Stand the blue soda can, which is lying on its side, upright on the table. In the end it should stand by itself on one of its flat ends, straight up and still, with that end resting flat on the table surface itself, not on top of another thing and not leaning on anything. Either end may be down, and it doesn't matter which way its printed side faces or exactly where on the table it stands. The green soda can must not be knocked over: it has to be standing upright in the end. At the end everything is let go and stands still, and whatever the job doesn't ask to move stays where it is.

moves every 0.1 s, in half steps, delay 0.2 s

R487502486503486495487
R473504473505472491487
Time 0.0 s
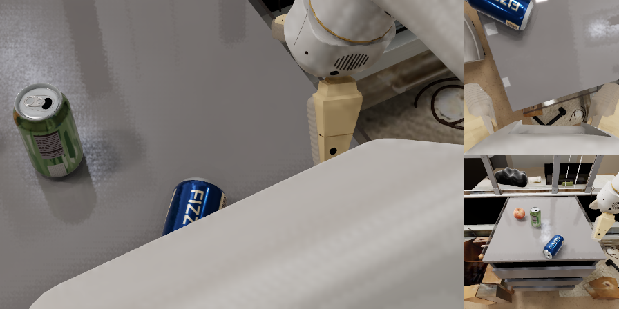C556 R522660374479597512524518405158e572617284

R463504463504468488480
R463504463505468487486
R461504462505466489479
R462504460505466489485
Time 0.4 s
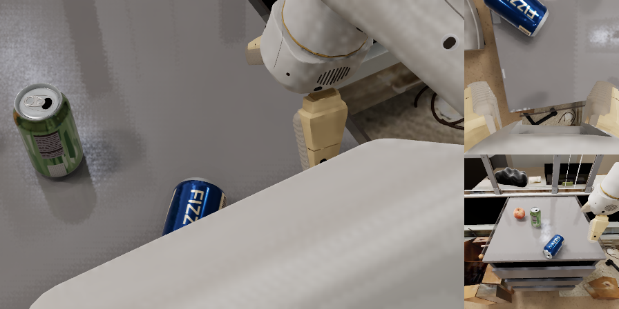C556 R517661370483598511542517411137e571617284

R462506460506468488493
R460508459505468489500
R464510461505466489500
R466512462505466487500
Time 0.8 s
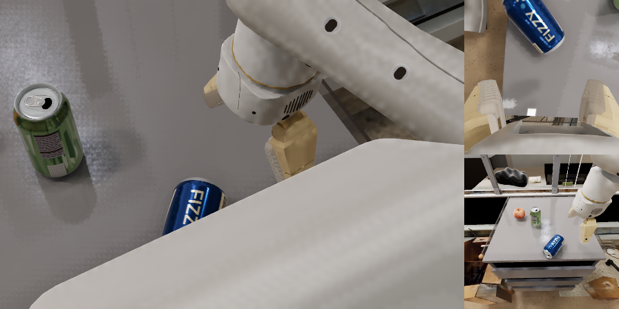C556 R509663363489599511564516425120e570616283

R465514464505468487500
R464516466505468489500
R467518467505466489500
R470520471505468489500
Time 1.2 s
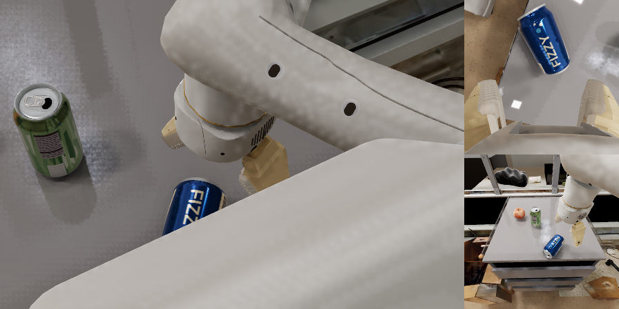C556 R501666357495599512581512443120e568616283

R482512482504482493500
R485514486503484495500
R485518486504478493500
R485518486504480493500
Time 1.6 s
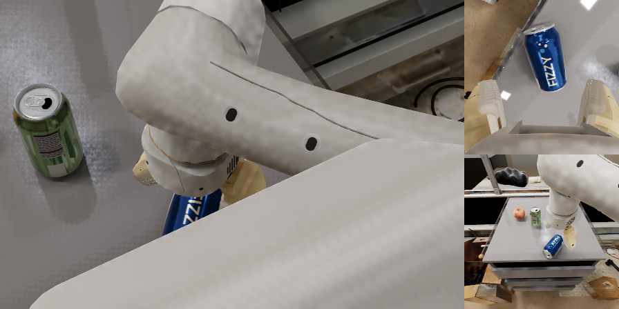C556 R496669353498599514590508458120e567616284

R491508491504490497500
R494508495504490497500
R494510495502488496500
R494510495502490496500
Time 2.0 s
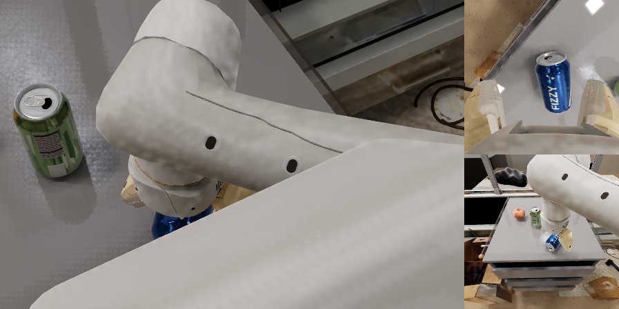C556 R494673351501599516595504470120e567616284

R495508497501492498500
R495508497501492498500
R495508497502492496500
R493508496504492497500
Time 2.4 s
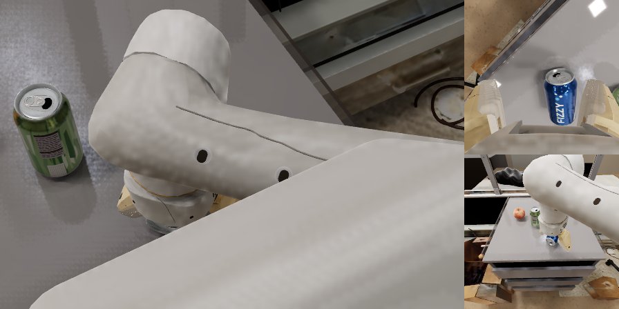C556 R493675350502599517597502477120e566616284

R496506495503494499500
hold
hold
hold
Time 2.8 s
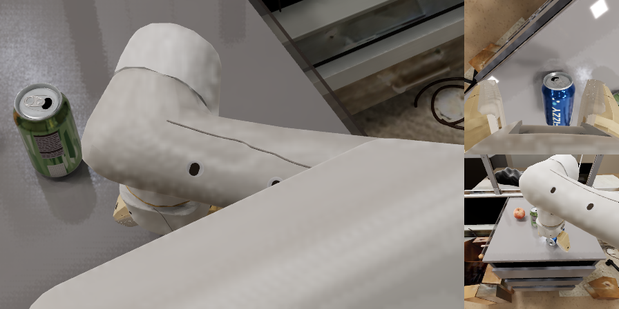C556 R492676349503598518598501481120e566616284

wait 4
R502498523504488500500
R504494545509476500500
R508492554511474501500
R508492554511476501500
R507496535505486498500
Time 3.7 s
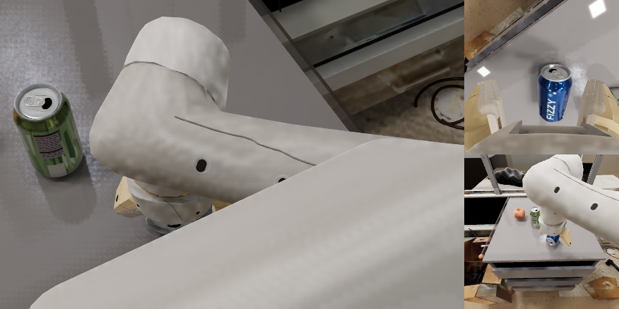C556 R492675355500597523600502494120e567616284

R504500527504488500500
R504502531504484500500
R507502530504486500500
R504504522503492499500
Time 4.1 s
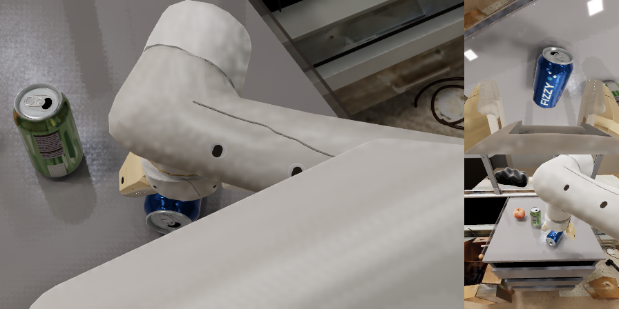C556 R492673362496596529600502508120e567616283

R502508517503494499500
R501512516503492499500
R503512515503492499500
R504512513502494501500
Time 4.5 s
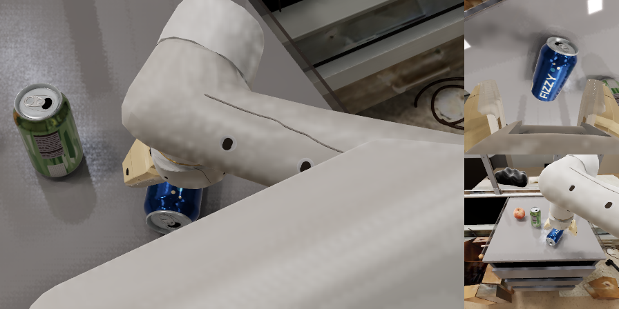C556 R492673366493595532599501516120e568616283

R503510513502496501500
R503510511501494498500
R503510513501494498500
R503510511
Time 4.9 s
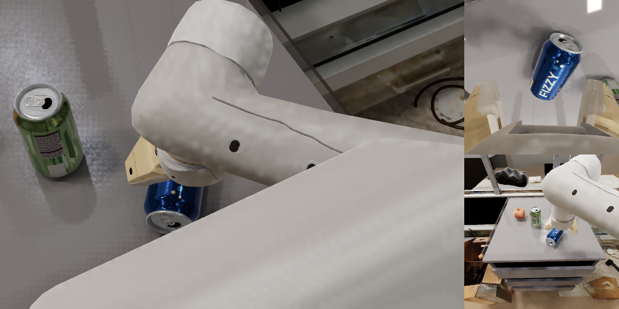C556 R492674369491594534598501522120e568616282

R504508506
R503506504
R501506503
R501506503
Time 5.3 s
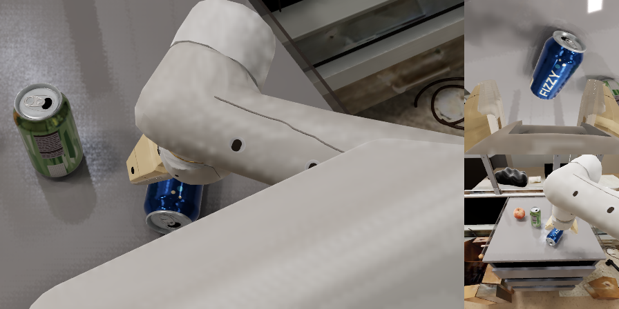C556 R492674370491594534597501524120e568616282

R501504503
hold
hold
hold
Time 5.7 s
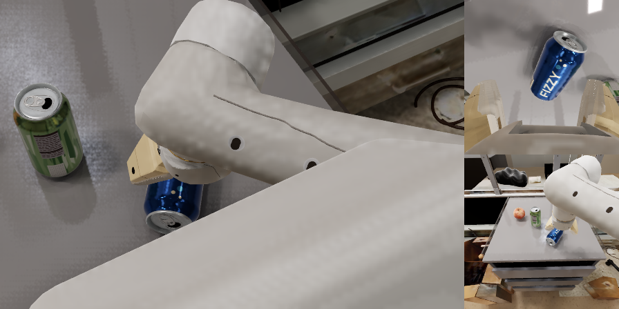C556 R493675370491594534597501523120e568616283

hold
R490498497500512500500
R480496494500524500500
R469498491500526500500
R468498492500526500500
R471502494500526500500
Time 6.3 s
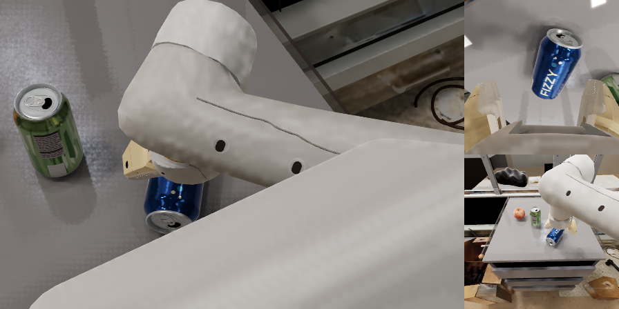C556 R491675370496594535599501510120e566616285

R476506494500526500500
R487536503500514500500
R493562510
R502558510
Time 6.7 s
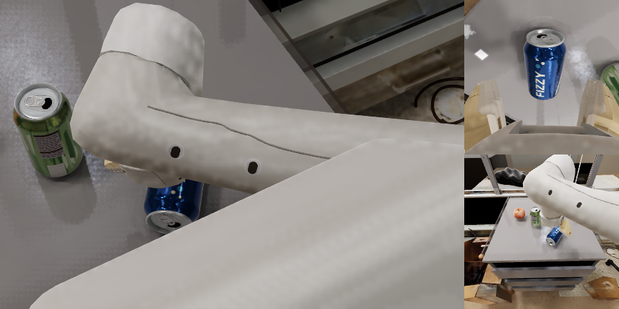C556 R487676369502594535600501491120e562617291

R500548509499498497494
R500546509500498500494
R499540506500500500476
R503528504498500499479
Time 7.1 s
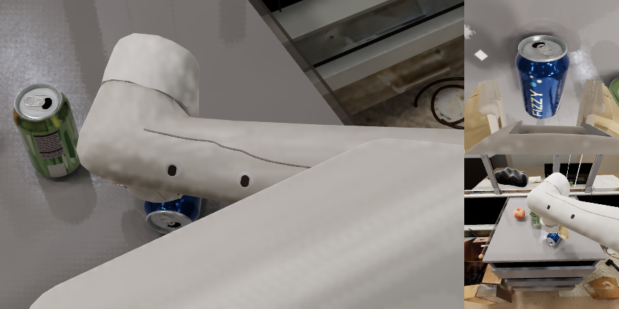C556 R487687371502594535600501491116e561617293

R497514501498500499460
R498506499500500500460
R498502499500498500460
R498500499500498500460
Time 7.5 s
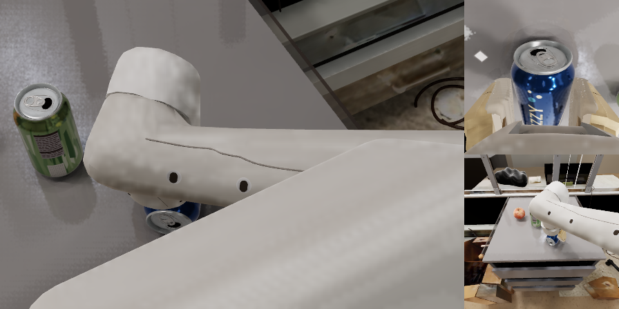C556 R487691372503594535600501490079e561618294

R499500497500500500460
R499500497500500500460
R499486497496502503490
R499474497494502504490
